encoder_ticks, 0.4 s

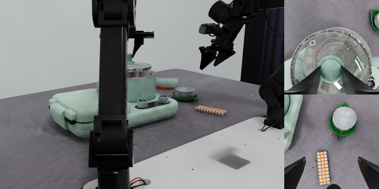R joints 7 57 52 -55 0 0, 247 -274 163, 49 6 -87, 13 -99 0, 87. L joints -40 119 124 -65 -2 0, 392 -23 207, 37 -30 -88, -64 -77 0, 32. Camera -440 593 361, 75 -61 -27, -63 -78 0
2132,2696,2643,1427,2047,2044,87,1588,3402,3455,1314,2023,2045,32

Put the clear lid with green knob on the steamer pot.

2132,2696,2643,1427,2047,2044,88,1578,3437,3515,1299,2029,2048,20
